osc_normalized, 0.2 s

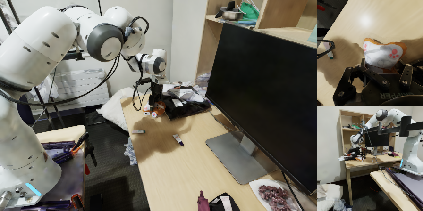R 539 319 20, -19 -22 -96, 61 74 -29, 88. Camera 296 -464 635, 26 77 -58, 95 -33 0

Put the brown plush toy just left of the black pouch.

[0.000, 0.000, 0.000, 0.000, 0.000, 0.000, -1.00]
